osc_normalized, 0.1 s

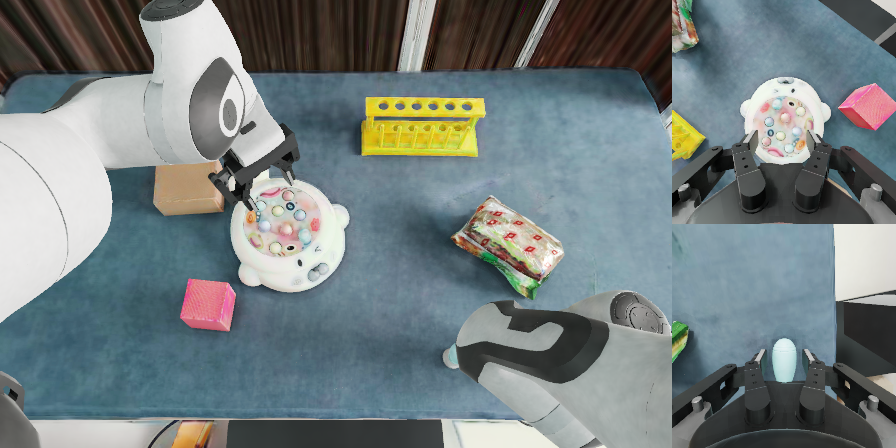R 313 -309 30, 1 9 -100, -99 17 0, 45. L 558 82 173, -14 -19 -97, -62 78 -6, 61. Camera 193 -28 862, 41 1 -91, 1 -100 -1

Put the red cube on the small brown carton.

[0.005, -0.001, 0.041, -0.003, 0.002, -0.003, -1.00, 0.053, 0.066, -0.021, 0.018, -0.018, -0.054, -0.45]
